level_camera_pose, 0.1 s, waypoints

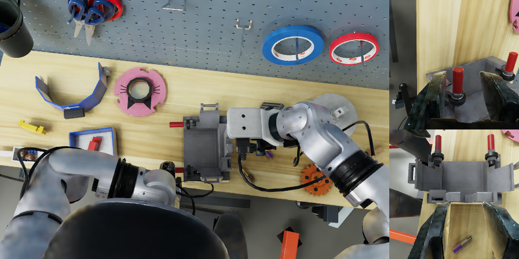R 84 657 138, -56 83 -1, -2 1 100, 31. L -55 736 82, 1 86 51, -2 -51 86, 34. Camera 811, 0 97 23, 100 0 0
R521664284444583499498501600031 L486684270501586551498449586034

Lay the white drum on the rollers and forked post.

R527660286450587500496497600032 L481680270502590544486457589046
